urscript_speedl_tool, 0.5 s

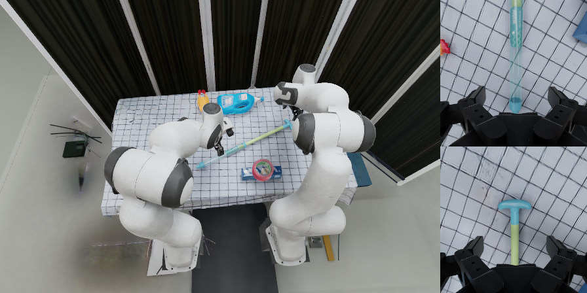R 359 1043 753, 0 100 0, 45 0 -89, 85. L -48 1041 544, 0 100 0, 46 -1 -89, 85. Camera 1187, -2 88 47, 100 2 0

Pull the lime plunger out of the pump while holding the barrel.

halt
